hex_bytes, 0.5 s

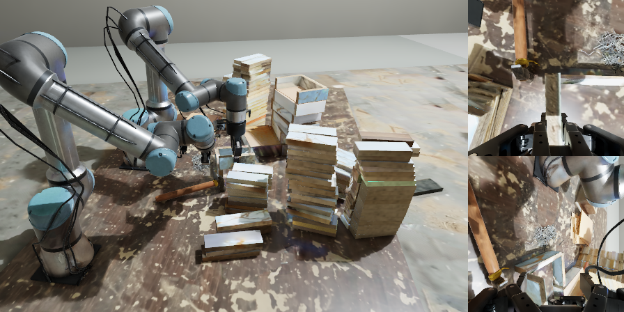R -99 621 1112, 0 64 77, 0 -77 64, 77. L 9 704 1176, 0 100 -3, -16 3 99, 21. Camera 819, 0 51 86, 100 0 0

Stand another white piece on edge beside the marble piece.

82F78A76780080080021D8027FB96B7FB8037F9FF3
